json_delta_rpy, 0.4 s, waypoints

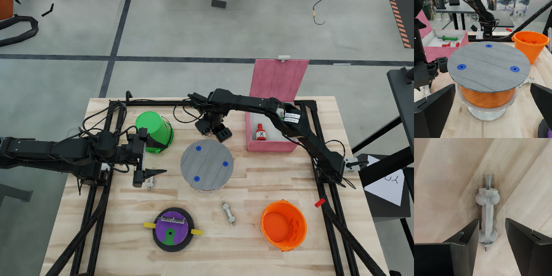R 224 -10 38, 10 7 -99, 84 52 12, 27. L 7 158 231, 3 -94 -34, -100 -3 0, 79. Camera -254 5 919, 44 1 -90, -1 -100 -2

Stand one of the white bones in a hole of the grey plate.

{"right": {"position": {"x": -2.0, "y": 2.0, "z": -20.0}, "rotation": {"roll": -0.1, "pitch": 0.0, "yaw": -0.4}}, "left": {"position": {"x": 0.0, "y": 0.1, "z": -0.4}, "rotation": {"roll": 0.0, "pitch": -0.1, "yaw": -0.2}, "grip": 1.00}}
